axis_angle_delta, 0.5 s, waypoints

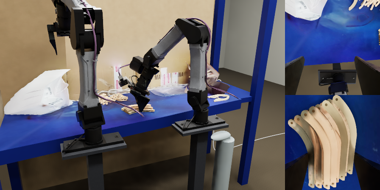R 246 -42 19, 8 45 -89, 97 -23 -3, 76. L 275 270 306, 48 -1 -88, 0 -100 1, 87. Camera -814 358 455, 88 -35 -32, -37 -93 0

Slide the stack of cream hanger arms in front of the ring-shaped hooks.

right position: 0.1 2.4 -0.7; rotation: 0.16 -0.13 0.98 11.0; gripper: 7.4
left position: 0.0 0.0 0.0
